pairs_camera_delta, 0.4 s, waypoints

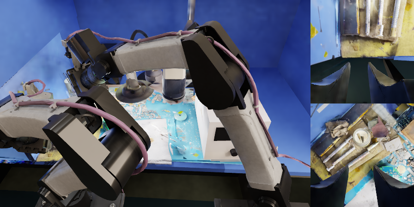R -221 -19 696, -57 18 80, 71 -39 59, 40. L -321 116 628, -5 10 99, 99 12 4, 28. Camera 557, -4 -77 -63

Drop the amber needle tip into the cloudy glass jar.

done
